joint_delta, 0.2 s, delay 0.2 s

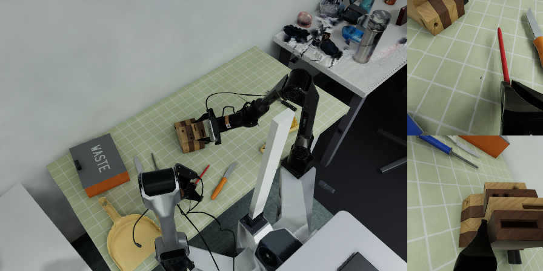R joints 26 98 -31 -25 -34 -30, 331 -74 92, 63 57 -53, 76 -31 57, 64. L joints -29 95 -14 56 -38 -15, 178 79 30, 21 -68 -70, -95 -31 1, 6. Camera -321 443 1147, 47 -39 -79, -64 -77 0

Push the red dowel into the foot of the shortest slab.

R500500500500500500489 L339525565078394602494
